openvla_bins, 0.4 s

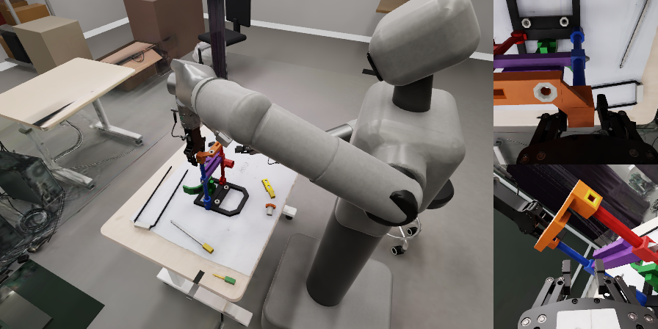R -25 -54 961, -97 3 -22, -21 17 96, 25. L -160 -20 875, 1 72 69, -40 63 -66, 31. Camera 844, 0 -72 -69

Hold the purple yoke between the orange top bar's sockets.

126 123 136 132 139 126 93 128 122 122 129 129 127 120
